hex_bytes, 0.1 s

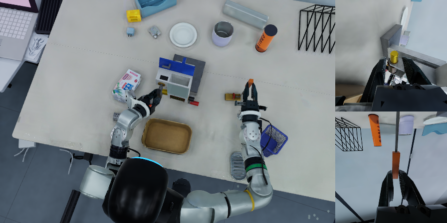R 270 971 379, 8 2 100, -100 -2 8, 13. L -34 1050 376, 58 44 68, 13 -88 46, 33. Camera 1130, 0 96 28, 100 0 0

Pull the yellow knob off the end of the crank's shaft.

800800800800800800FFF80680181A8097FA80593F
